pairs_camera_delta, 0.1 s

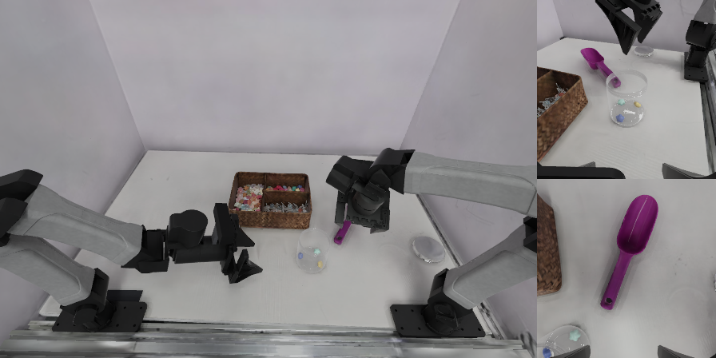R 232 130 684, 16 34 93, 97 13 -21, 72. L -37 197 653, 90 7 42, 29 64 -72, 73. Camera 678, 1 -75 -66

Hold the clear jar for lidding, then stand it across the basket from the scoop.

R: position x=+43 y=-1 z=+11 rotation rx=+3.2 ry=+7.9 rz=+4.3 grip=+2 | L: position x=+0 y=+0 z=+0 grip=-1
